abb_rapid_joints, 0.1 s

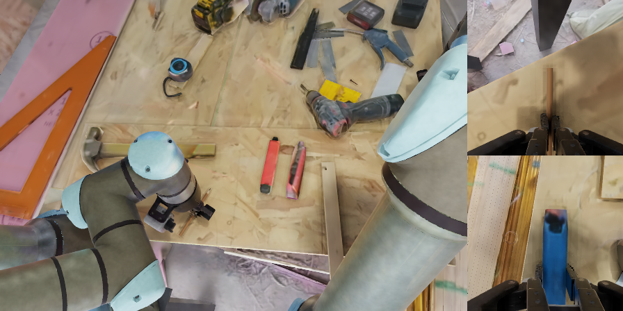R joints 71 -56 90 -124 -90 -29, 669 -358 28, -1 0 -100, -19 98 0, 29. L joints 40 -110 151 -129 -90 -31, 259 167 38, -1 3 -100, 31 95 3, 7. Camera 96 -67 781, 38 21 -90, 22 -97 -13
T_ROB_R: MoveAbsJ [70.8,-55.9,89.7,-124.3,-90.3,-29.4], vmax, fine, tool0;
T_ROB_R: g_MoveTo 28.6;
T_ROB_L: MoveAbsJ [40.2,-110.1,150.7,-129.4,-89.9,-31.1], vmax, fine, tool0;
T_ROB_L: g_MoveTo 6.6;

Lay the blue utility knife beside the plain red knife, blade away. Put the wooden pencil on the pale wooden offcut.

T_ROB_R: MoveAbsJ [70.7,-58.2,88.1,-120.5,-90.3,-29.4], vmax, fine, tool0;
T_ROB_R: g_MoveTo 0.2;
T_ROB_L: MoveAbsJ [40.1,-114.1,148.2,-123.0,-90.0,-31.2], vmax, fine, tool0;
T_ROB_L: g_MoveTo 0.1;
